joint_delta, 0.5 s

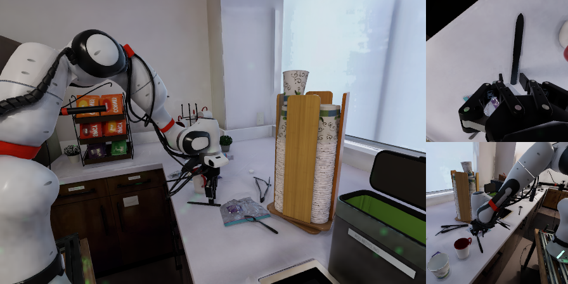R joints 30 28 -19 -119 14 145 49, 571 107 39, -3 -1 -100, 74 67 -3, 41. Camera 130 -562 511, 55 79 -27, 81 -58 -5

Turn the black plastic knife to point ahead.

R486515512519515509499501
